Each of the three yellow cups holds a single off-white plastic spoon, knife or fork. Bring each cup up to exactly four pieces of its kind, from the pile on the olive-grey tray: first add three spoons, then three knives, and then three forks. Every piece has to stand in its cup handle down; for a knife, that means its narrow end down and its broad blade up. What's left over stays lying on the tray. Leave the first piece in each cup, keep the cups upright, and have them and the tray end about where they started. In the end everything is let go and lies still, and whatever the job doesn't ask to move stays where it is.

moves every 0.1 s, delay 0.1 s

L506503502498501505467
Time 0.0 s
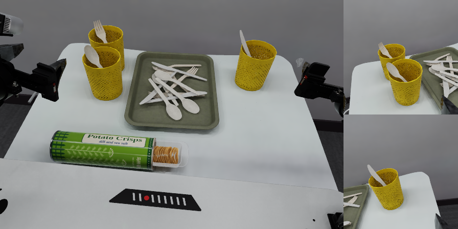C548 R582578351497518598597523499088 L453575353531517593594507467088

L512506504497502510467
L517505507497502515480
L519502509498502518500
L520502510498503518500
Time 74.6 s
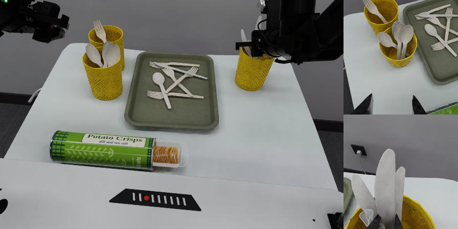C548 R567599405488554583599501514013 L457570360524572565593501464035

R500502501
R499502501
R499502501
R500502501
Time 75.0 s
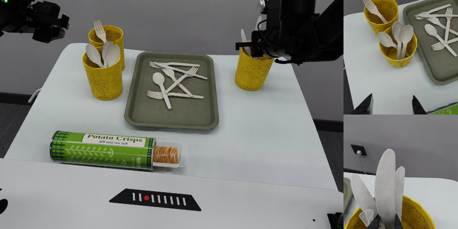C548 R567599405488554583599501514013 L457570360524572565593501464035

hold
hold
hold
hold
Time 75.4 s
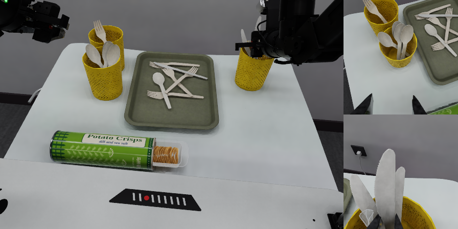C548 R567600405488554584599501514013 L457570360524572565593501464035

hold
R500501500500500500519
R500501500500500500518
R500500500500500500514
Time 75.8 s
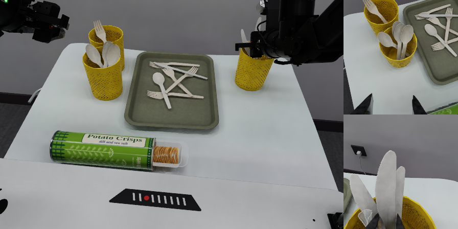C548 R567600405488554584599501514021 L457570360524572565593501464035

hold
hold
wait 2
R501492494499500500500
R502484488497500500500
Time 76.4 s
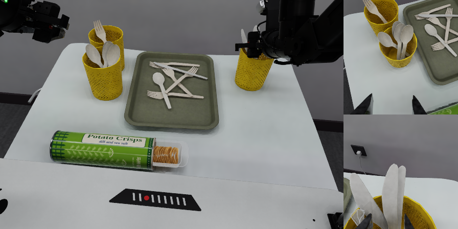C548 R567600405488554583599501514029 L457570360524572565593501464035

R503474481496500499500
R503472476494500499500
R501478478492499497500
R497486482491497496500
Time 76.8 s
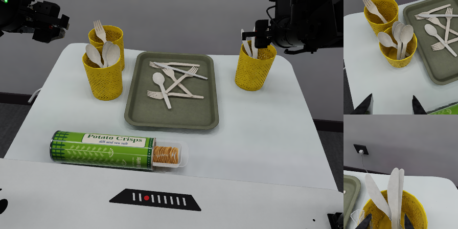C548 R568589399488557581599501514029 L457570360524572565593501464035

R490495488491495494500
R485500493491493492500
R479508499490490490500
R476514503489488488500
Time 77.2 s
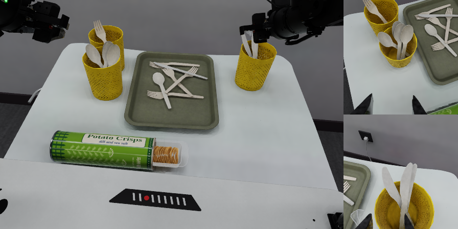C548 R563586396486566574598497521029 L457570360524572565593501464035

R474518504488487487500
R474517505488486487500
R474517505489485488500
R474517504489484489500
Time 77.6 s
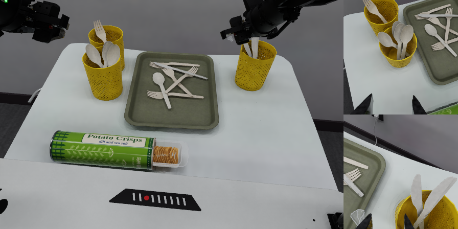C548 R553592399484577561592488539029 L457570360524572565593501464035

R473517503489484490500
R473516503488483490500
R472517502488482491500
R472517501488482492500
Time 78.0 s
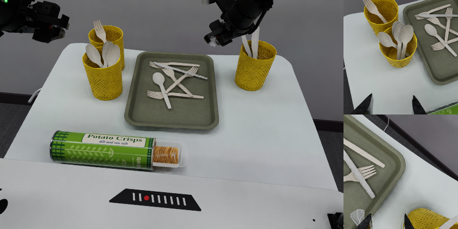C548 R542597403483586547580485558029 L457570360524572565593501464035

R472517500489482493500
R472516501489481493500
R473516501489481494500
R476515499489482495500
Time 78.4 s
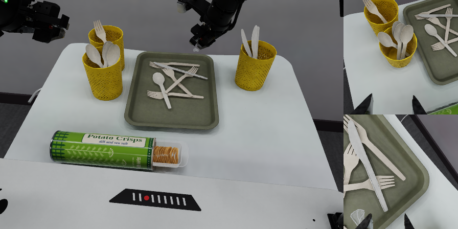C548 R531603406481593532564488575029 L457570360524572565593501464035

R484510496491487496500
R487508496493489497500
R488507497494490498500
R488507497494490499500
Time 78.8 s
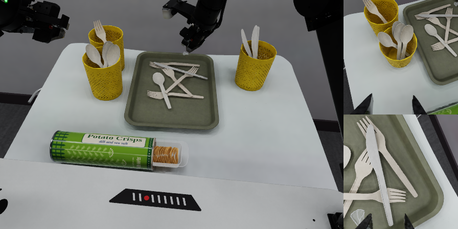C548 R525607408480596521551493585029 L457570360524572565593501464035

R490506496494491499500
R494503495495494499500
R495503495496495499500
R494503496496495499500
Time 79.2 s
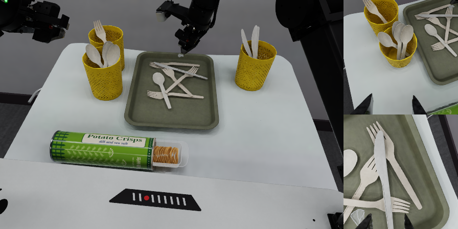C548 R521609409479597514544496590029 L457570360524572565593501464035

R492504496496494499500
R493504495496494499500
R494503495496495499500
R496502495496496500500
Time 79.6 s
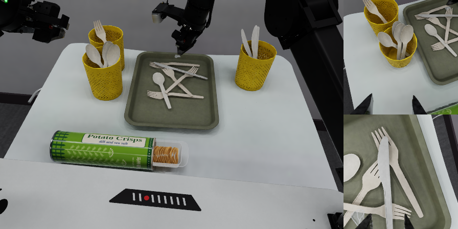C548 R519610410479597511539498592029 L457570360524572565593501464035

R499501494497498500500
R500500494
R500499495
R499497497
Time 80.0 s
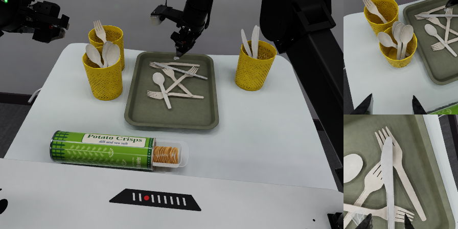C548 R518612409479597508538500593029 L457570360524572565593501464035

R499497497
R499497497
R499497498
R499498498
R500499499
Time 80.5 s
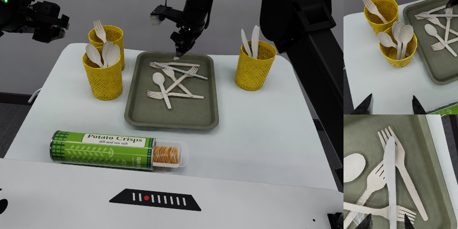C548 R518611408478597508537501593029 L457570360524572565593501464035

hold
hold
hold
R500504500501500496492
R500508500502500493492
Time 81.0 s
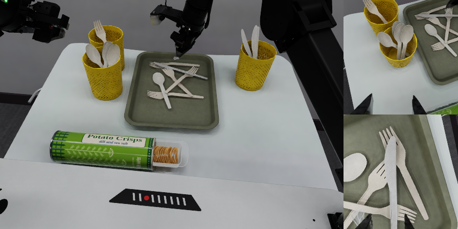C548 R518611408479597508537501593028 L457570360524572565593501464035

R500515499503501489495
R501522498502501486500
R502526500502502485500
R503527500502502486500
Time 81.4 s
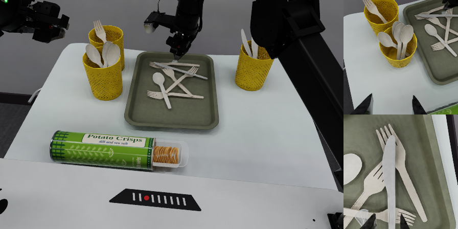C548 R517615408491599512535492593022 L457570360524572565593501464035

R505528500501502490500
R505526502501502493500
R504520504501502497500
R503517503
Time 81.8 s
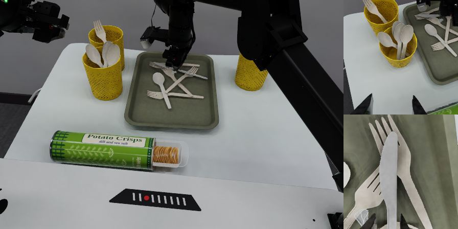C548 R517623408501599512535488593022 L457570360524572565593501464035

R502510502
R503508501
R504506501
R504506501
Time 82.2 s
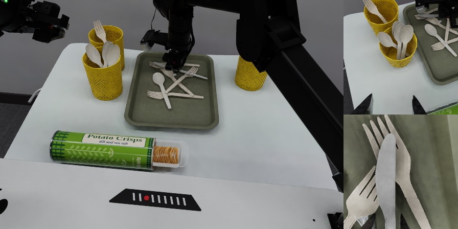C548 R517625408501599513535487593022 L457570360524572565593501464035

R503505500500502498477
R503505500500501498477
R503495499500501499490
R502486499500501499490
